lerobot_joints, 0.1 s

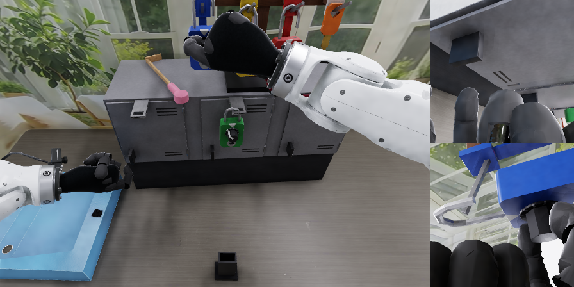R joints -8 -39 8 -105 -78 6 -19, 524 11 513, 81 43 -40, 3 -71 -70, 20, tips -31 -139 197, -20 -157 192, -16 -120 109, -5 -119 103, 9 -115 89. L joints 59 -22 -38 -89 131 13 46, 506 248 199, 86 6 -50, 7 -100 0, 31, tips -36 152 179, -20 182 176, -9 140 101, 4 137 77, 16 137 66. Camera 78 -9 697, 73 0 -69, 0 -100 0
{"right_j1.pos": -8.3, "right_j2.pos": -38.5, "right_j3.pos": 8.4, "right_j4.pos": -105.2, "right_j5.pos": -78.2, "right_j6.pos": 5.6, "right_j7.pos": -19.4, "right_grip.pos": 21, "right_thumb_x.pos": -31.2, "right_thumb_y.pos": -139.1, "right_thumb_z.pos": 196.8, "right_index_x.pos": -19.5, "right_index_y.pos": -157.3, "right_index_z.pos": 192.5, "right_middle_x.pos": -15.9, "right_middle_y.pos": -119.8, "right_middle_z.pos": 109.1, "right_ring_x.pos": -4.9, "right_ring_y.pos": -118.9, "right_ring_z.pos": 102.9, "right_little_x.pos": 8.9, "right_little_y.pos": -115.1, "right_little_z.pos": 89.2, "left_j1.pos": 59.4, "left_j2.pos": -22.4, "left_j3.pos": -37.7, "left_j4.pos": -88.8, "left_j5.pos": 131.0, "left_j6.pos": 12.5, "left_j7.pos": 46.3, "left_grip.pos": 34, "left_thumb_x.pos": -35.8, "left_thumb_y.pos": 152.1, "left_thumb_z.pos": 178.7, "left_index_x.pos": -20.5, "left_index_y.pos": 181.9, "left_index_z.pos": 176.2, "left_middle_x.pos": -8.7, "left_middle_y.pos": 139.7, "left_middle_z.pos": 101.5, "left_ring_x.pos": 4.4, "left_ring_y.pos": 136.9, "left_ring_z.pos": 76.9, "left_little_x.pos": 15.8, "left_little_y.pos": 136.9, "left_little_z.pos": 65.7}

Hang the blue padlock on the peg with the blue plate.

{"right_j1.pos": -8.9, "right_j2.pos": -41.0, "right_j3.pos": 7.7, "right_j4.pos": -100.6, "right_j5.pos": -78.9, "right_j6.pos": 5.8, "right_j7.pos": -21.5, "right_grip.pos": 0, "right_thumb_x.pos": -31.4, "right_thumb_y.pos": -139.1, "right_thumb_z.pos": 196.7, "right_index_x.pos": -19.7, "right_index_y.pos": -157.5, "right_index_z.pos": 192.6, "right_middle_x.pos": -15.9, "right_middle_y.pos": -119.8, "right_middle_z.pos": 109.1, "right_ring_x.pos": -4.9, "right_ring_y.pos": -118.9, "right_ring_z.pos": 102.9, "right_little_x.pos": 9.0, "right_little_y.pos": -115.0, "right_little_z.pos": 89.4, "left_j1.pos": 59.4, "left_j2.pos": -22.4, "left_j3.pos": -37.7, "left_j4.pos": -88.8, "left_j5.pos": 131.0, "left_j6.pos": 12.5, "left_j7.pos": 46.3, "left_grip.pos": 32, "left_thumb_x.pos": -35.9, "left_thumb_y.pos": 152.0, "left_thumb_z.pos": 178.7, "left_index_x.pos": -20.5, "left_index_y.pos": 181.9, "left_index_z.pos": 176.2, "left_middle_x.pos": -8.7, "left_middle_y.pos": 139.7, "left_middle_z.pos": 101.5, "left_ring_x.pos": 4.4, "left_ring_y.pos": 137.0, "left_ring_z.pos": 76.9, "left_little_x.pos": 15.7, "left_little_y.pos": 137.0, "left_little_z.pos": 65.5}
